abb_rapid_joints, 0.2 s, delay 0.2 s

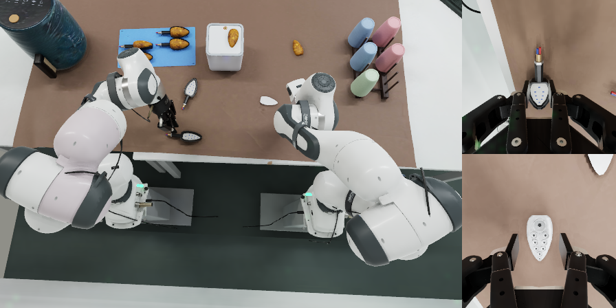R joints 2 -33 32 -170 32 141 -64, 279 -247 41, 2 8 -100, 94 -34 -1, 50. L joints 12 -29 -42 -159 -46 112 -83, 228 201 54, -37 -28 -89, 93 -7 -37, 30. Camera -142 -28 1145, 24 1 -97, 4 -100 0
T_ROB_R: MoveAbsJ [1.8,-33.3,31.9,-169.8,32.4,140.6,-64.0], vmax, fine, tool0;
T_ROB_R: g_MoveTo 49.7;
T_ROB_L: MoveAbsJ [11.8,-28.9,-42.2,-159.1,-45.8,111.8,-82.6], vmax, fine, tool0;
T_ROB_L: g_MoveTo 29.8;

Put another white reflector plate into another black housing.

T_ROB_R: MoveAbsJ [1.7,-30.9,32.4,-170.3,33.1,143.4,-64.2], vmax, fine, tool0;
T_ROB_R: g_MoveTo 50.2;
T_ROB_L: MoveAbsJ [11.7,-27.5,-43.3,-160.3,-47.0,114.1,-81.9], vmax, fine, tool0;
T_ROB_L: g_MoveTo 30.1;
